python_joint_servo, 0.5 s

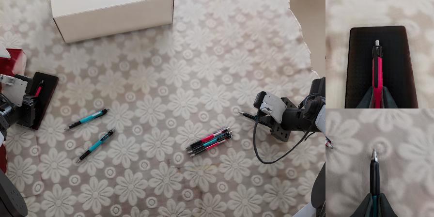R joints -27 110 60 -37 -38 -85, 339 -289 29, 33 53 -78, 85 -52 1, 8. L joints 23 124 77 -11 33 39, 486 342 28, 62 -32 -72, -44 -90 3, 9. Camera 99 18 951, 32 -4 -95, -14 -99 0
right.servo_j([-0.478, 1.915, 1.050, -0.638, -0.667, -1.483])
right.gripper.move(0.008)
left.servo_j([0.407, 2.166, 1.338, -0.192, 0.568, 0.686])
left.gripper.move(0.009)

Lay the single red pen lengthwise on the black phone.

right.servo_j([-0.486, 1.947, 1.045, -0.611, -0.673, -1.485])
right.gripper.move(0.000)
left.servo_j([0.412, 2.178, 1.360, -0.185, 0.536, 0.672])
left.gripper.move(0.000)
